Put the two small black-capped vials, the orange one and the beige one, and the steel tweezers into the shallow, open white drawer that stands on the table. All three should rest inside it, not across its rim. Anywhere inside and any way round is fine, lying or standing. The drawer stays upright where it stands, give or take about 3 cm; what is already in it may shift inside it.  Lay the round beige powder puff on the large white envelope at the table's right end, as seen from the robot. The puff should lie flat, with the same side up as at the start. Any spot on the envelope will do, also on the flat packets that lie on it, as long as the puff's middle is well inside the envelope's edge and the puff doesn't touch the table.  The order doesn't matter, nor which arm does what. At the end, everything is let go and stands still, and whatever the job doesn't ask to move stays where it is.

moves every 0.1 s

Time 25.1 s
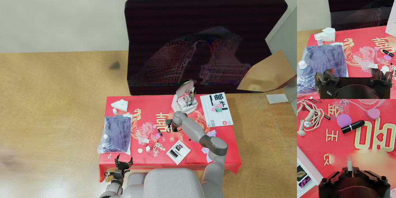C561 R547868366496600499485500599011e594752299 L451832313512556582599502484088e424758168

R504493466500489500490
R502495465500489500490
R504495466500491501490
R506496466500491501490
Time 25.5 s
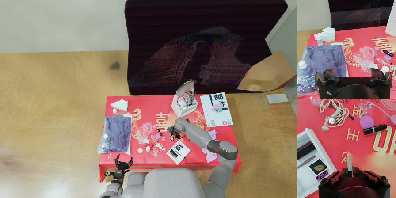C561 R549866353496600499472500596011e606750293 L451832313512556582599502484088e424758168

R507495466500490500490
R507495467500489500490
R509495468499489501490e521496482
R513496469499488501490e522495481
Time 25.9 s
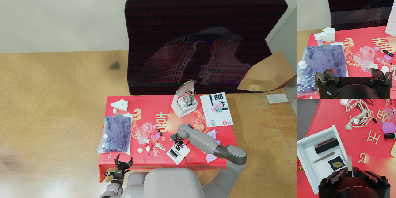C561 R553864340497600498458501591011e615747286 L451832313512556582599502484088e424758168

R515495471500487501490
R518498474500485500490
R521503475500485500490
R516512482500491500490
